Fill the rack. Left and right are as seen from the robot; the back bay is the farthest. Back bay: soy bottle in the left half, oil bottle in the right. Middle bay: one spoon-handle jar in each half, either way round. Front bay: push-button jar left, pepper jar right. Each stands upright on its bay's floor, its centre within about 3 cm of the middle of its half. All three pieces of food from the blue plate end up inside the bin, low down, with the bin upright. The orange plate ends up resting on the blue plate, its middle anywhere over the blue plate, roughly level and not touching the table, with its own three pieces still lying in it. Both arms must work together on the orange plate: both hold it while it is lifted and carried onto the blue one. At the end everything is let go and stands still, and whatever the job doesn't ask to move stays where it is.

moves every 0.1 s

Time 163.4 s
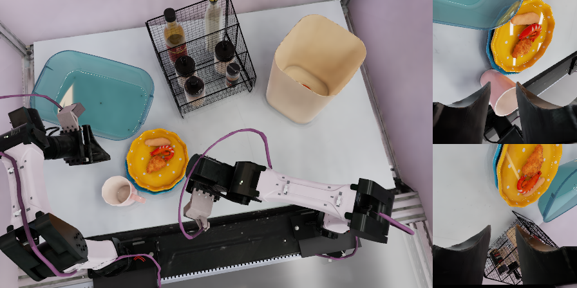C575 R483727292450585516419447527036 L418724299552580530585447495036

R497494499
R498496499
L499502500
hold
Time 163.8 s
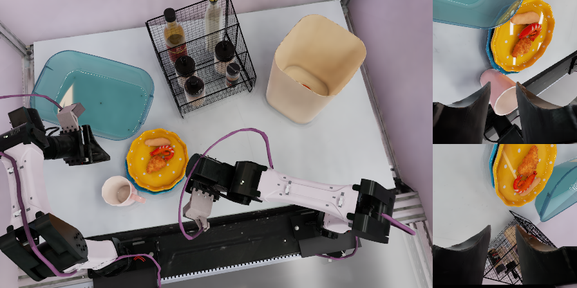C575 R482725291449584516420446526036 L417724299552580529585447495036

hold
hold
hold
hold
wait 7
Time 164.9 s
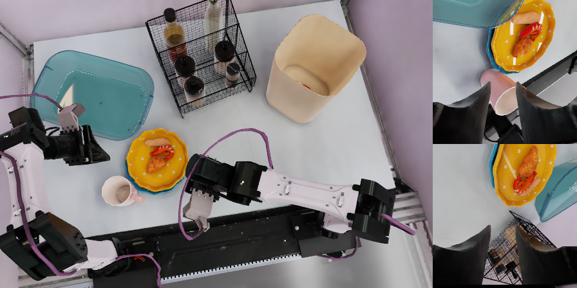C575 R482725291449584516420446526036 L417724299552580529585447495036

hold
hold
